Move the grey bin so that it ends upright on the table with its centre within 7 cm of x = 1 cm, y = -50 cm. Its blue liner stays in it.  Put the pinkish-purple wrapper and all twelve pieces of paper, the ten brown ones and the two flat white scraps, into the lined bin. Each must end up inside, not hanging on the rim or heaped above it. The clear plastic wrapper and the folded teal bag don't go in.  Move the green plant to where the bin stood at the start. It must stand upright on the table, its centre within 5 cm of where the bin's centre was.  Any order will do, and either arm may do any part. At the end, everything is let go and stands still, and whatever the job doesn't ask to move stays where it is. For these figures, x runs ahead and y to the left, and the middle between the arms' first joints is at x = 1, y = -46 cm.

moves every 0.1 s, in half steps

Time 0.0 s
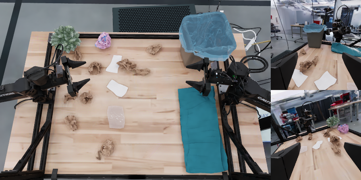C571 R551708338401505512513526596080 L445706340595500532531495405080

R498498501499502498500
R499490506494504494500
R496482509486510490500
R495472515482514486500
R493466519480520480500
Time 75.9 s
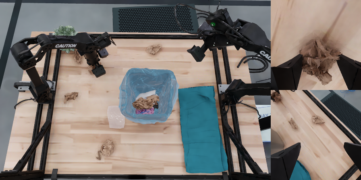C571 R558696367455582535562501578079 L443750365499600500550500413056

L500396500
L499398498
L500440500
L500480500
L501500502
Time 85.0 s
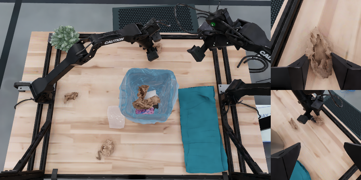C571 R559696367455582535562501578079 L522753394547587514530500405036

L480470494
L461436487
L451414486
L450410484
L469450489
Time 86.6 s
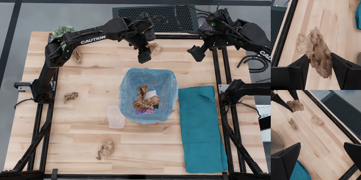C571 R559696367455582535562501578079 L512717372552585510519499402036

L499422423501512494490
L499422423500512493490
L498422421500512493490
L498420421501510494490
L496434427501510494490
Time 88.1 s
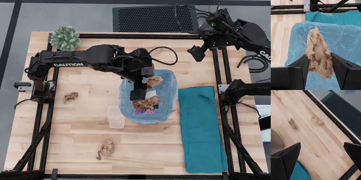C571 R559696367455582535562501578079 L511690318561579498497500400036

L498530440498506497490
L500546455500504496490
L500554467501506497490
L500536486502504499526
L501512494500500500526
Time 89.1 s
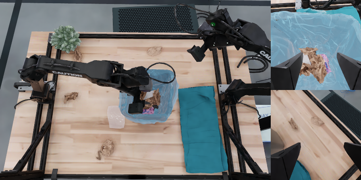C571 R559696367455582535562501578079 L511699310563577496494500400060

L489464502
L477426505
L452416507500504500510
L434426508500506500510
L457462506501504502507
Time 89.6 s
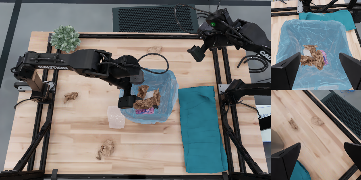C571 R559696367455582535562501578079 L502684311563577494492500400069

L487486501
hold
hold
hold
hold
L494504502
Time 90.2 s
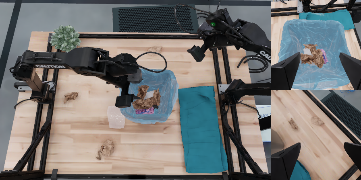C571 R559696367455582535562501578079 L501683311563578494491500400070

L479510508499498506500
L457522515500496512500
L434532523499494517500
L413542527499492522500
L396550530500490526500
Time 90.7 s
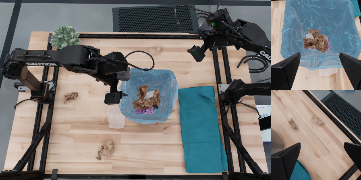C571 R559696367455582535562501578079 L486690316552585497496499400070

L382560530499488529500
L369568528499488532500
L359574527500486533500
L353576522498486534500
L354576516498486534500
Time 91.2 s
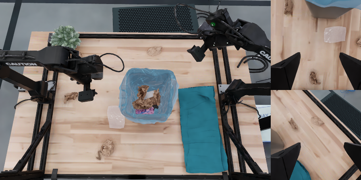C571 R559696367455582535562501578079 L452707323527596501508499400070

L359576513497488533500
L366572509498488530500
L378566506498488527500
L394558501499490524500
L413548501498492520500
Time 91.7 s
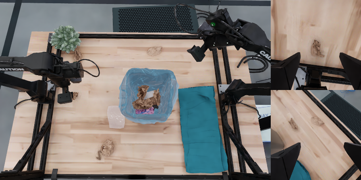C571 R559696367455582535562501578079 L423721324505600500517500401070

L436538500498494515500
L462522500498496508500
L485508498
L496502500
hold
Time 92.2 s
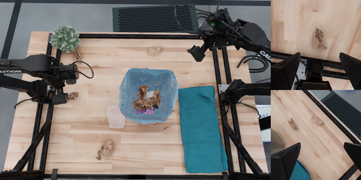C571 R559696367455582535562501578079 L414726324499600500520500402070

hold
hold
hold
L498526497500500500505
L498550494500500500505
L497564492500500500508
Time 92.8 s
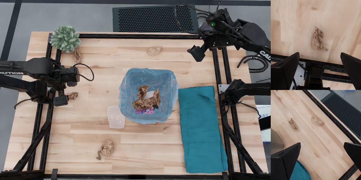C571 R559696367455582535562501578079 L414733324498600500519500402075

L497562492500498500506
L498562497
L500562500
L500562500
L500562500
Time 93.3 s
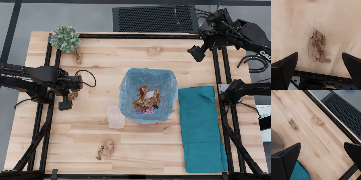C571 R559696367455582535562501578079 L413747323499600500520500402079

L500552500
L500544500
L500522500500500500460
L500508500500500500460
L501500502500500500460
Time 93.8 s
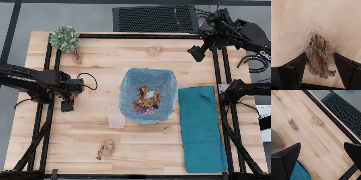C571 R559696367455582535562501578079 L413755323499600500520500402049

L501500502500500500460
L500500500500500500464
L502500499500500500466
L500500500500500500466
L500500500500500500466
L500460500
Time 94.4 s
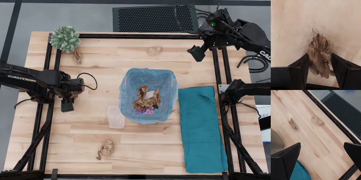C571 R559696367455582535562501578079 L414754323499600500520500402035

L500420500
L497400499
L496398500
L500438500
L500480500
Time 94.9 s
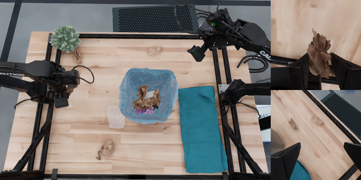C571 R559696367455582535562501578079 L413735323498600500521500402035

hold
hold
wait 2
L536476496500504493490
L570452494502506485490
L592436492502506480490
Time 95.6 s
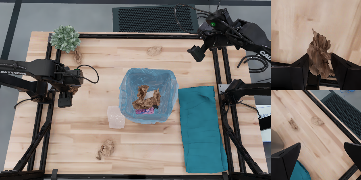C571 R559696367455582535562501578079 L422729322505600500517499401035

L592436492502506480490
L593434494502506480490
L593436494502506480490
L592436492502508480490
L592436492502508480490
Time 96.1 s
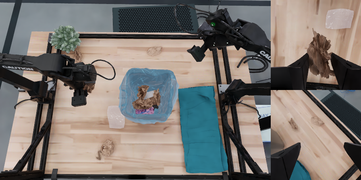C571 R559696367455582535562501578079 L443715320520598500513498401035

L592436492502506480490
L592434492502506480490
L589434491500506481490
L589434491500508481490
L578448493501506483490
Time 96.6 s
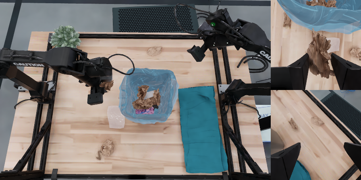C571 R559696367455582535562501578079 L468698318537593500506497400035

L567456493502506485490
L562464494502506485490
L562468494502506485490
L566474492501504487490
L565480490499502491490
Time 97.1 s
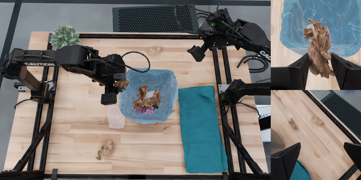C571 R559696367455582535562501578079 L485690316547588499501498400035

L566486489500502493490
L566486489501502490490
L566492489501504490490
L567494491501504490490
L566500489501504490490
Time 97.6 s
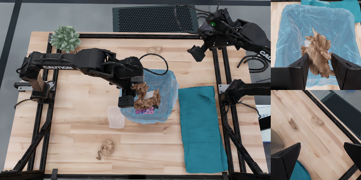C571 R559696367455582535562501578079 L501689313553585498498498400035

L568502488501504490490
L564514488501504487490
L560526490501504487490
L548544493501504487490
L536552496501504487490
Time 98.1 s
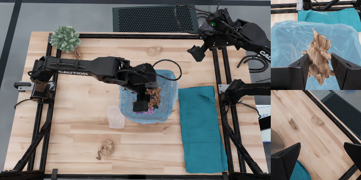C571 R559696367455582535562501578079 L515696311561579497495500400035

L518534498500502493526
L506510498499500498526
L500494500499500498523
L500496500499500498506
hold
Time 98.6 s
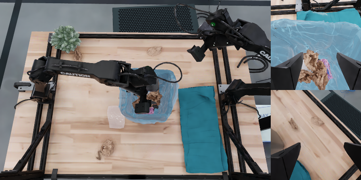C571 R559696367455582535562501578079 L517699310563578496494500400059

hold
hold
L497466511
L497430521
L496422545501492494508
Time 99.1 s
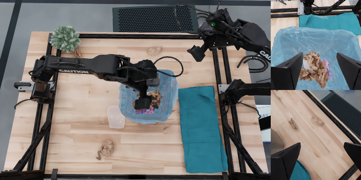C571 R559696367455582535562501578079 L517692312563577496495499400060

L495436563501486487508
L494448573501484487512
L494446577501484487508
L494444577500486488511
L492446578500486488507
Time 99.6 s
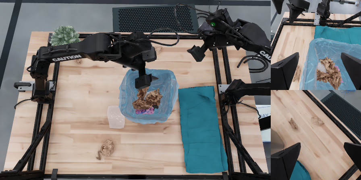C571 R559696367455582535562501578079 L516676332571570506508500400077

L496468545500492493500
L498492515
hold
hold
hold
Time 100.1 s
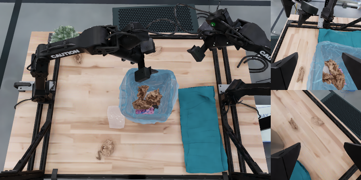C571 R559696367455582535562501578079 L515674335573568507511500401079

hold
L510524524500496504500
L527588584500490514500
L532666660500482526500
L511726713496478535500
L476740721492478536500
